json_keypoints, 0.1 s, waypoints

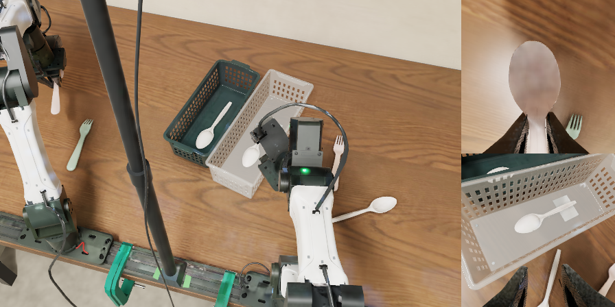R 255 -151 150, 59 38 -71, 73 -63 26, 29. L 366 439 84, 4 -3 -100, 38 -92 4, 17. Camera -278 -197 977, 52 14 -84, 26 -97 0
{"right": {"points": [183.9, -196.9, 234.7, 237.1, -135.5, 143.1, 272.7, -166.6, 156.1]}, "left": {"points": [362.2, 443.4, 203.5, 373.4, 422.5, 84.4, 359.5, 456.2, 82.8]}}

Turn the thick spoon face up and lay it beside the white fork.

{"right": {"points": [193.7, -226.6, 236.4, 240.8, -173.7, 136.6, 270.6, -210.8, 142.5]}, "left": {"points": [372.9, 467.8, 178.6, 376.0, 457.5, 58.7, 372.8, 477.3, 58.6]}}
